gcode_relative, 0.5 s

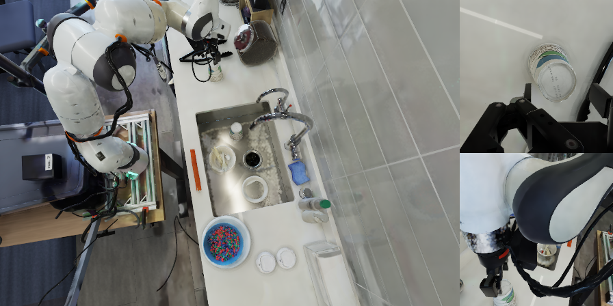R 460 425 335, -2 -1 -100, -35 94 0, 70. Camera 433 -297 1244, 4 24 -97, 99 -16 0

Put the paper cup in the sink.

G91 G1 X1.0 Y1.6 Z-37.2 A0.1 B0.2 C0.0 S84.0
